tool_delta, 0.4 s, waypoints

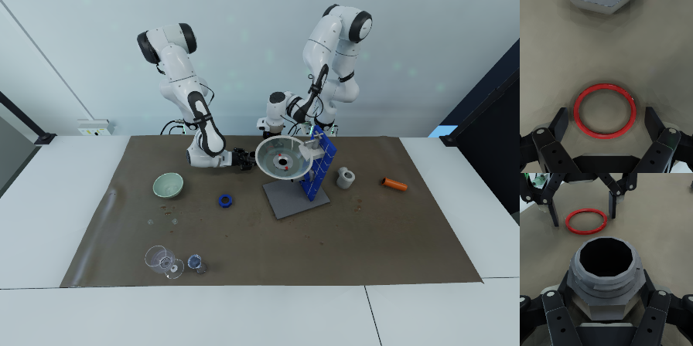R -17 861 717, 84 42 35, 38 1 -92, 67. L 87 876 797, 1 100 1, -59 0 81, 86. Camera 878, 2 81 59, 100 -2 0

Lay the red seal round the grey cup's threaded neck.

R500500500500500500460 L500499496500500500486
